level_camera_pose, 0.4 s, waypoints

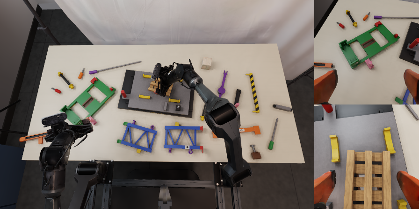R -15 887 427, -48 86 16, 31 0 95, 100. L -348 720 175, -18 76 62, 96 0 28, 100. Camera 980, -3 94 33, 100 3 0
R496722357452586516531500595100 L413680294482576562596500528100

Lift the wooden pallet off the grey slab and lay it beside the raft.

R493729358452586516531500595100
